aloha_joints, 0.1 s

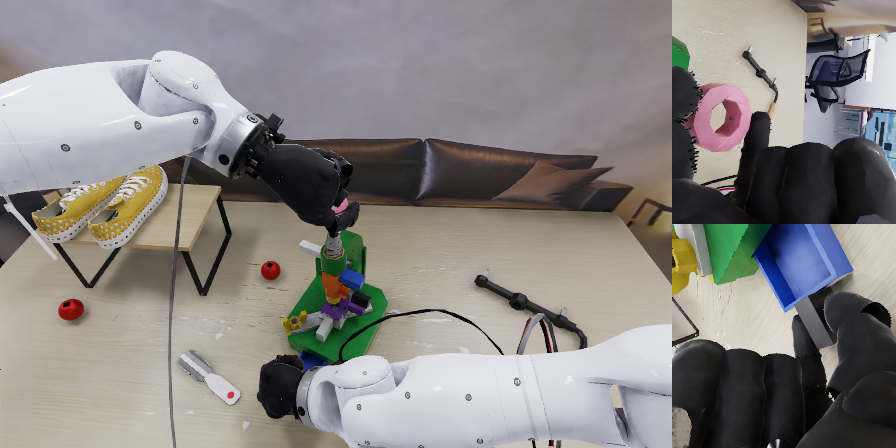R joints -36 -64 -16 -95 -87 -1 15, 354 64 16, 30 -14 -94, -46 -89 -1, 12, tips -36 -138 192, -17 -150 189, -42 -128 96, -29 -131 86, -8 -124 83. L joints -7 -55 12 -79 106 -15 64, 498 -11 345, 54 -32 -78, -49 -87 1, 43, tips -25 123 204, -15 174 190, -28 134 93, -16 135 89, 2 128 78. Camera 83 -17 686, 72 1 -69, 1 -100 -1
[-0.120, -0.953, 0.207, -1.383, 1.846, -0.258, 1.125, 0.44, -0.025, 0.123, 0.204, -0.015, 0.174, 0.190, -0.028, 0.134, 0.093, -0.016, 0.135, 0.089, 0.002, 0.128, 0.078, -0.621, -1.122, -0.282, -1.656, -1.519, -0.019, 0.263, 0.13, -0.036, -0.138, 0.192, -0.017, -0.150, 0.189, -0.042, -0.128, 0.096, -0.029, -0.131, 0.086, -0.008, -0.124, 0.083]

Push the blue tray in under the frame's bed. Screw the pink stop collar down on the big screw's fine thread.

[-0.120, -0.953, 0.207, -1.383, 1.846, -0.258, 1.125, 0.00, -0.025, 0.123, 0.204, -0.015, 0.174, 0.190, -0.028, 0.134, 0.093, -0.016, 0.135, 0.089, 0.002, 0.128, 0.078, -0.613, -1.115, -0.277, -1.644, -1.510, -0.027, 0.247, 0.00, -0.036, -0.138, 0.192, -0.017, -0.150, 0.189, -0.042, -0.128, 0.096, -0.029, -0.131, 0.086, -0.008, -0.124, 0.083]
